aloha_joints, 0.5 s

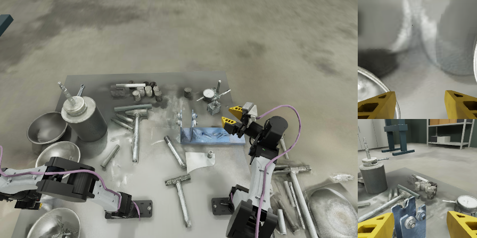R joints -27 51 36 15 -75 0, 272 -187 324, 66 75 -1, 75 -66 -1, 50. L joints 85 100 79 -64 5 -1, 39 564 122, 10 9 -99, 99 -6 9, 46. Camera -178 14 958, 57 -1 -82, -3 -100 -1
[1.492, 1.738, 1.381, -1.119, 0.088, -0.020, 0.48, -0.470, 0.895, 0.622, 0.262, -1.315, -0.003, 0.53]

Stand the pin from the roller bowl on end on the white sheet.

[1.255, 1.939, 1.651, -1.323, 0.035, -0.255, 0.54, -0.470, 0.895, 0.622, 0.262, -1.315, -0.003, 0.53]
